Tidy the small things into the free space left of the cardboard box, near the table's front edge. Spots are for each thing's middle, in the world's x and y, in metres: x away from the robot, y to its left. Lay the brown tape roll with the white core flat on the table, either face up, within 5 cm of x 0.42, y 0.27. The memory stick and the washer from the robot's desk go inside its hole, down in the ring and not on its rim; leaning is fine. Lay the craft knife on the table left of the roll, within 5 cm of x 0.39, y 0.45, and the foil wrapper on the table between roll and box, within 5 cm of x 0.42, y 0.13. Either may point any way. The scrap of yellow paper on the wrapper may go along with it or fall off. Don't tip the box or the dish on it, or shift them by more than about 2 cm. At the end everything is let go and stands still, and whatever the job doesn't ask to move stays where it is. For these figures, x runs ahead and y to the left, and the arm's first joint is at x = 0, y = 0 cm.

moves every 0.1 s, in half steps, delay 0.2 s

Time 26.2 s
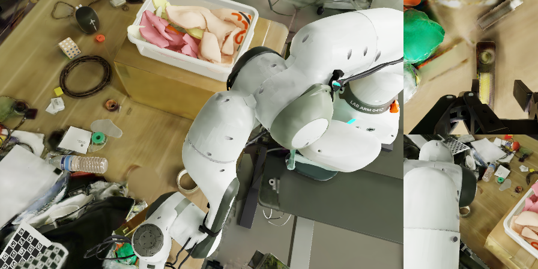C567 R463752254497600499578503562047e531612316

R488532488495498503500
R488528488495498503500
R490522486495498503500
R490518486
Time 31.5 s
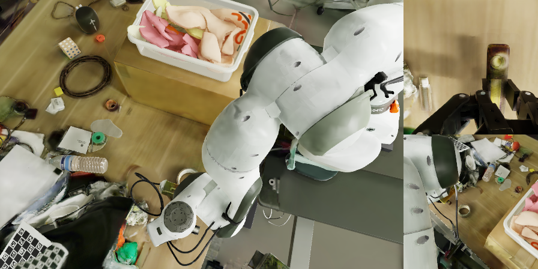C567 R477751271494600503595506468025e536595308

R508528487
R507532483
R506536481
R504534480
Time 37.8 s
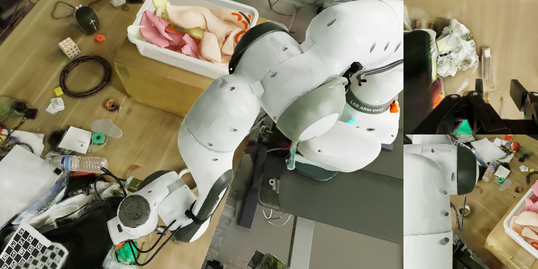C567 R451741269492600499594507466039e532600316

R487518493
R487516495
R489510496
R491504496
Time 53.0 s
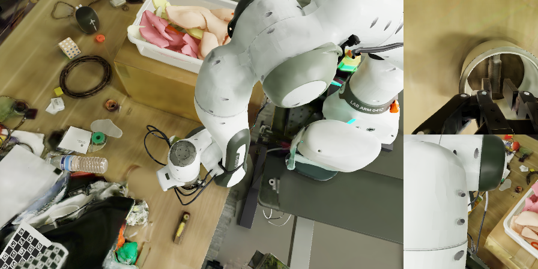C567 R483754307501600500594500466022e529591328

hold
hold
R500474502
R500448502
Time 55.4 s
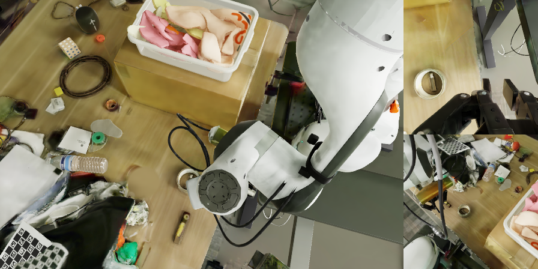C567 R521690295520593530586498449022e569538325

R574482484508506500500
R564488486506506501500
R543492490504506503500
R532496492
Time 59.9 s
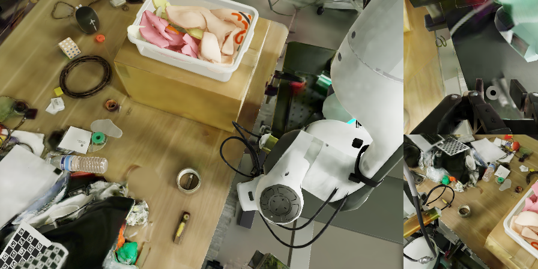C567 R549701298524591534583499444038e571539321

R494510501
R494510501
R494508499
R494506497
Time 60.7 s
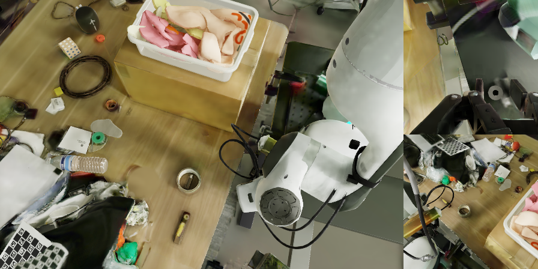C567 R548702298523591535584499446038e570540320

hold
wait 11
R502502502502500500461
R502504502502500500461
R500504500500500500464
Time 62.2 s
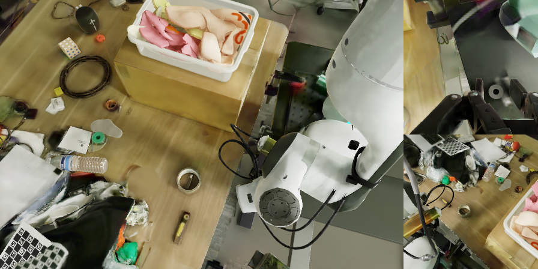C567 R548702298523590535584500446036e570540320

R502502500500500500473
R502502498500500500482
R502502498500500500483
R500478492500500500483
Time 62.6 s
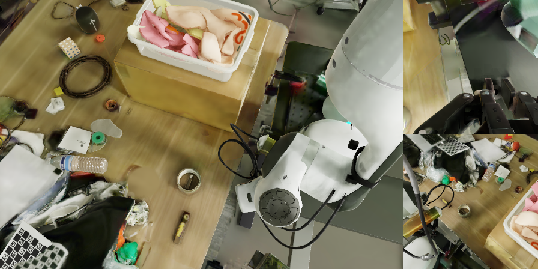C567 R548702298523590536584500446017e570539320

R494454487
R468424484
R444402481
R427412490494500501490
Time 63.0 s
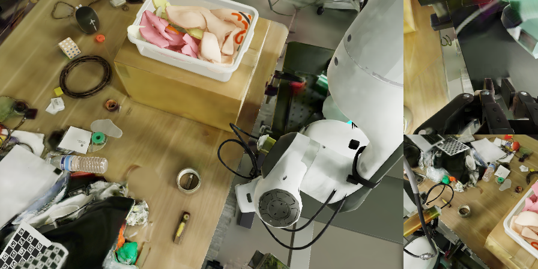C567 R545697298523590538584502446017e572538322

R416434502492498500490
R416458513490498498490
R415478519488498500490
R413488520486498501490
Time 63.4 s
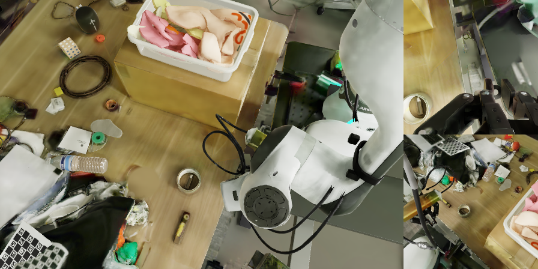C567 R534687298520591536583503445017e575535326

R411492520485496503490
R405500517482496507490
R402510514482494509490
R402518514482494509490
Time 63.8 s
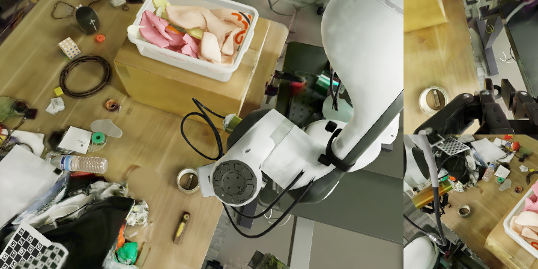C567 R521685303519593531583501444017e573535329

R402534512482494509490
R404548510482494509490
R406558511482494509490
R413572508482494509490
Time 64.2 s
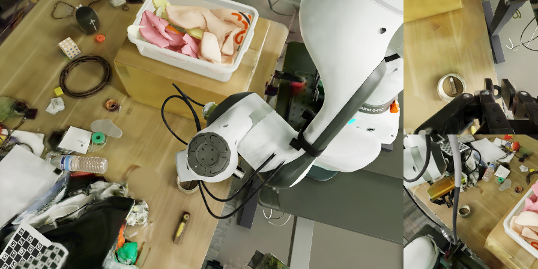C567 R507686307514596524583502444017e569537331

R420584503482494509490
R427590500484494509490
R438600496484494509490
R446604496482494509490
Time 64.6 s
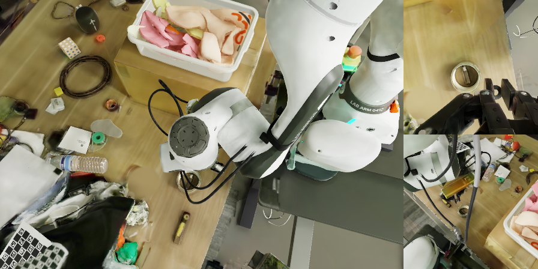C567 R497695310510598517583501444017e560542331

R452608495482494509490
R458610494482494509490
R463610491482496511490
R465610489482496511490
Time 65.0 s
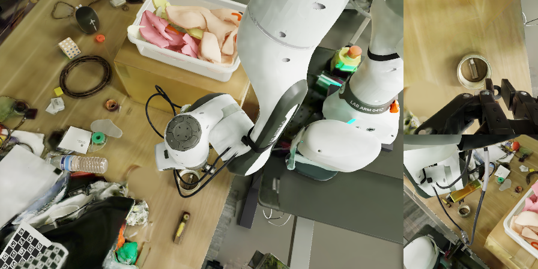C567 R491709311506599510583501444017e550551331

R468608488484496509490
R470600488488494508490
R470588488490494508490
R474564487491494506490
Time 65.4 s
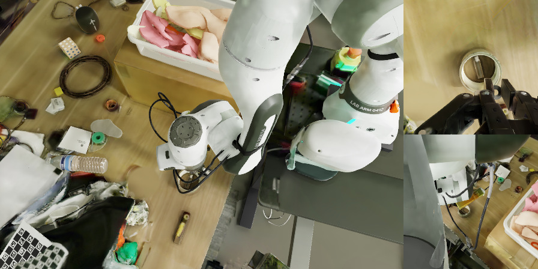C567 R489723312503600504583500444017e542561330

R476554489493496505490
R477544494495496505490
R477540492495496505490
R481538492495496505490
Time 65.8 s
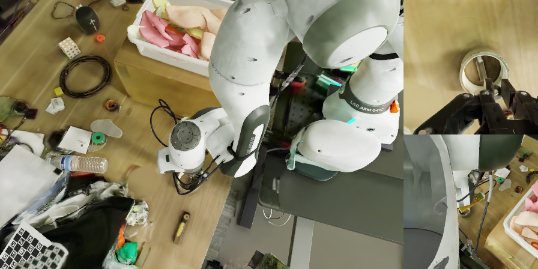C567 R487731311502600503583500444017e537568330

R483536493495496503490
R485528495495496503490
R485526495497496506490
R485526495495494505490
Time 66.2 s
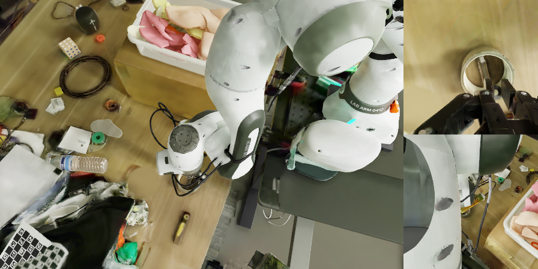C567 R486735311502600502583500444017e535572329

R485528495497494506490
R487526495497494504490
R487522495497496504490
R487516495497496504490
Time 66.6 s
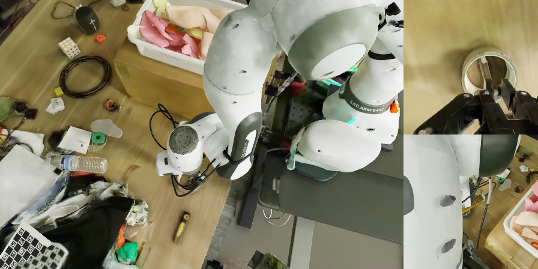C567 R486737311502600502583500444017e534574329

R489512496497496506490
R491510496497496504490
R491510496497496504490
R493510497497496504490
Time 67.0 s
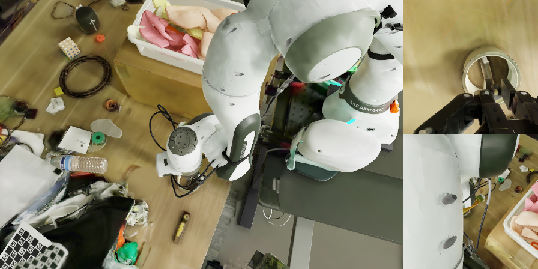C567 R485738311501600502583500444017e534575329

R494508497
R496504497
hold
hold
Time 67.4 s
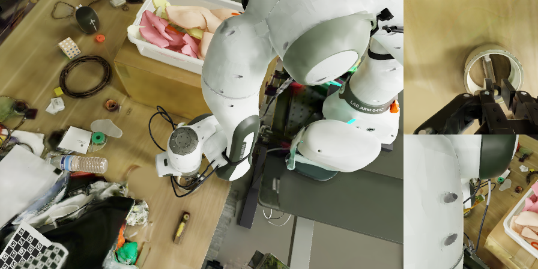C567 R484740310500600501584501446017e533576329

hold
hold
hold
hold
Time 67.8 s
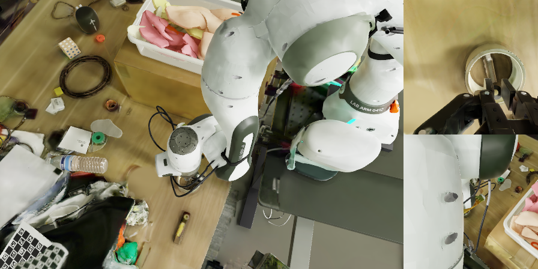C567 R484740310500600501584501446017e533577329

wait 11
R504516503
R506534503
R506548503
R502556500
R496558501
R490552500
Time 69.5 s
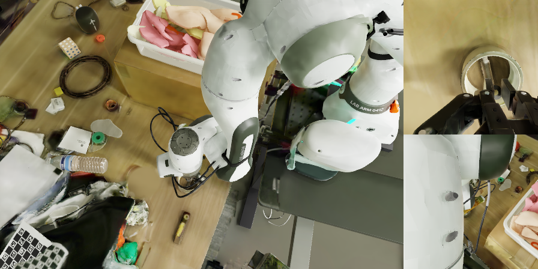C567 R486742310501600501584500445017e532578329

R486546501
R486542501
R486536501
R487536502
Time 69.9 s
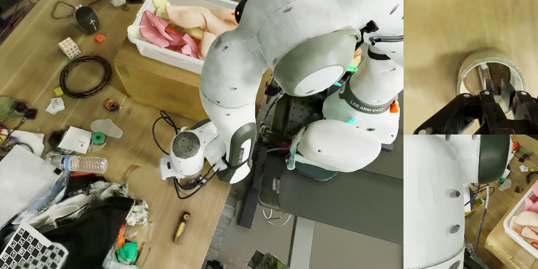C567 R486748310501600500584499445017e531583328

R487536502
R487532502
R489526502
R489522502
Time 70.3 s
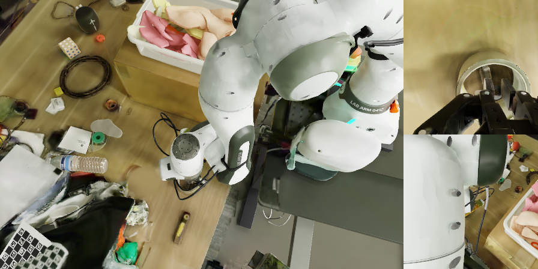C567 R486750310501600500584499445017e530585328

R489518502
R489516502
R489516502
R491516502
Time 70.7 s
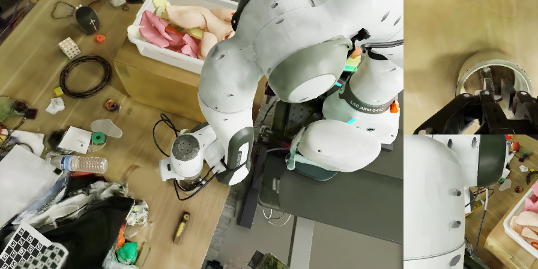C567 R486751310501600501584500445017e530587327

R496512501
R498508502
hold
hold
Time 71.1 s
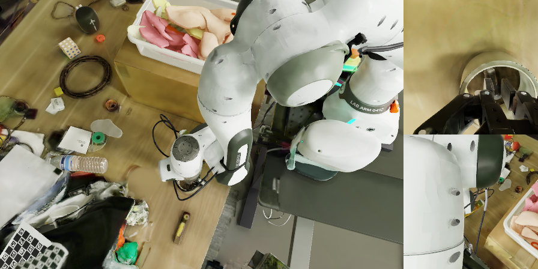C567 R485753310500600501584501446017e530588327

R500496500
R500496500
R502496500
R502496500
R502496500
R502496500
R502496500
R502496500
R502496500
R502496500
R502496500
R502496500
R502496500
R502496500
R504498501
R504498501
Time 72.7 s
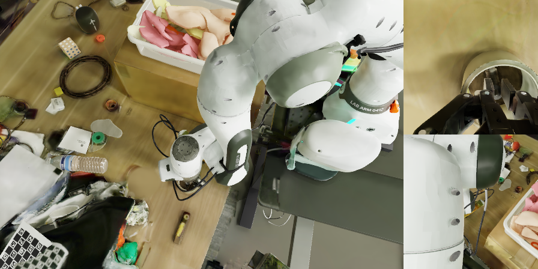C567 R484753310499600501584501445017e530589327

R506500501
R504500501
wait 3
R500498500500500500514
R500500500500500500508
R500500500500500500508
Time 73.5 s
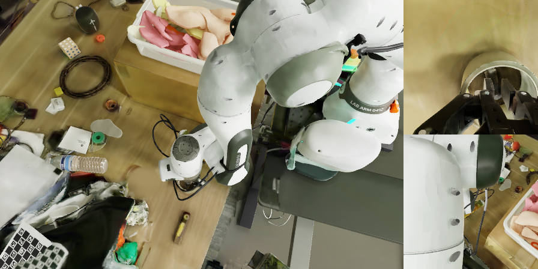C567 R484753310500600501584501445020e530588327

hold
hold
hold
hold
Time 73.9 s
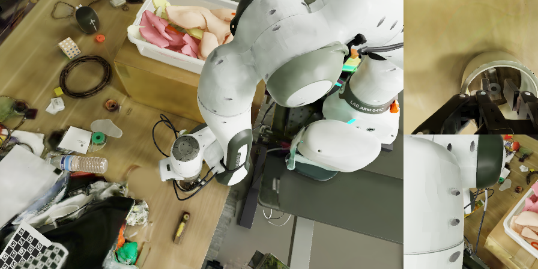C567 R484753310500600501584501445024e530587327

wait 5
R500472500
R500446500
R484414487500506500500
R468392476498512500500
R450410462498524500500
R438436454498534500500
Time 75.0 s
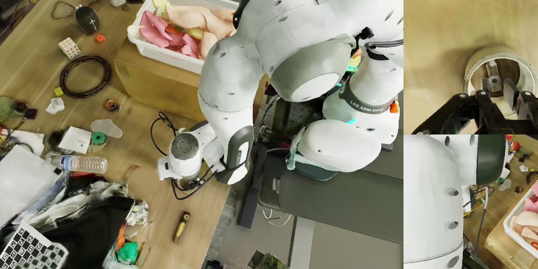C567 R480743308498600501582502442024e532581327

R445466459498534498500
R437494456498536500500
R428510450496538499500
R430518452496534501500
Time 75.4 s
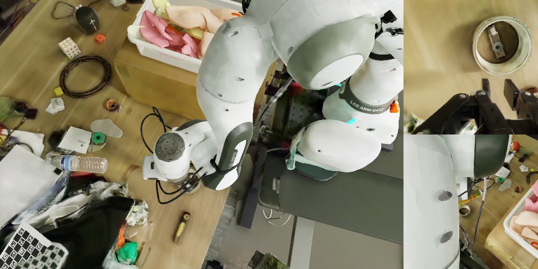C567 R473734303498600500572501431024e534576326

R422524449498536502500
R417530446498540502500
R422530451498536502500
R416530450498536502500
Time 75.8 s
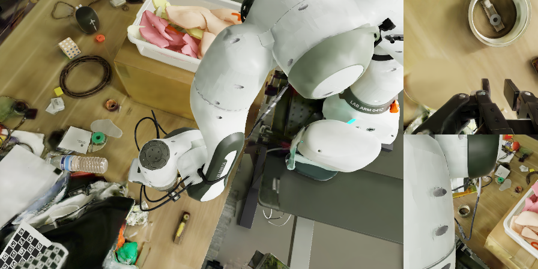C567 R463733296498600499556500417024e533580323

R417530454498534502500
R421530457500532502500
R439530468500522502500
R446530472500516502500
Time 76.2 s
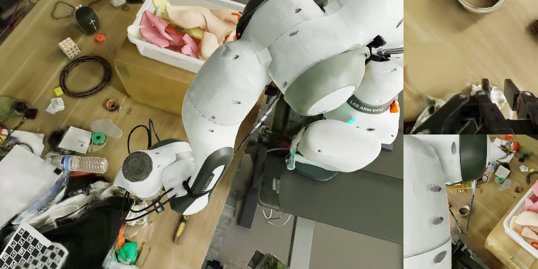C567 R454734289497600498541500409024e533586320

R452528475500512500500
R453526477500510500500
R457524480500506500500
R461524482500506502500
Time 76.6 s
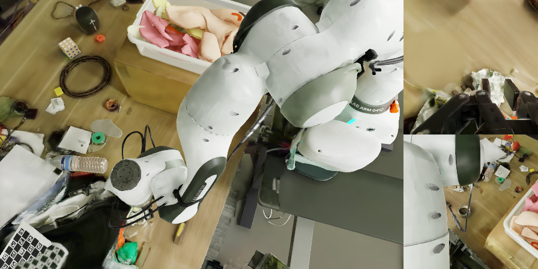C567 R449735286496600498536499407024e532591318

R470524486
R474522487
R474522487
R474520487
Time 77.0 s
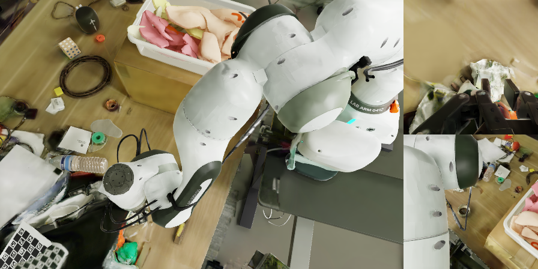C567 R446735284496600498534499406024e532594317

R472520487
R478520490
R481520492
R487522495
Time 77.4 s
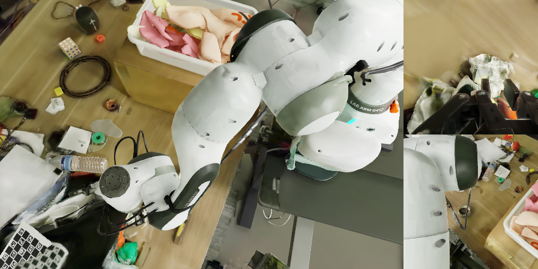C567 R444735283496600498534500406024e532596317

R489520496
R491520496
R491518496
R491516496
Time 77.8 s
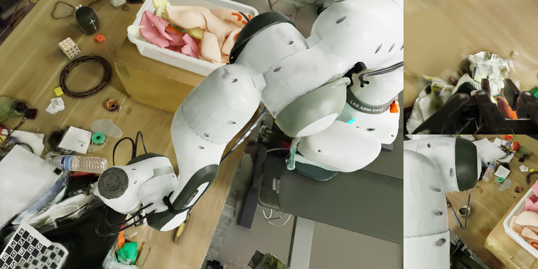C567 R443736283496600498533500406024e532597317

R493512497
R494506499
R496500499
hold
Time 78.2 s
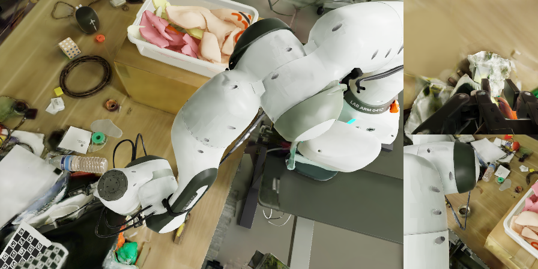C567 R442738282496600498533500406024e532600316

R500496502
hold
R504498503
R504498501
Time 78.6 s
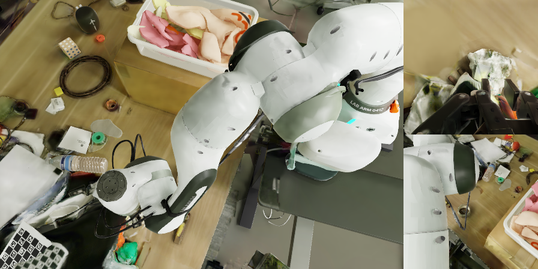C567 R442738282495600498533500406024e531600316

R504498501
R504498501
R504498501
R504498501
R504498501
R504498501
R504498501
R504498503
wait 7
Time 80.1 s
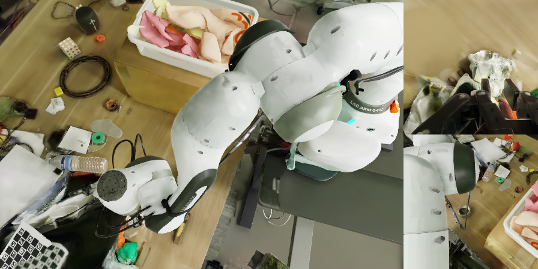C567 R442738283496600498533500406024e531600316

hold
hold
hold
hold
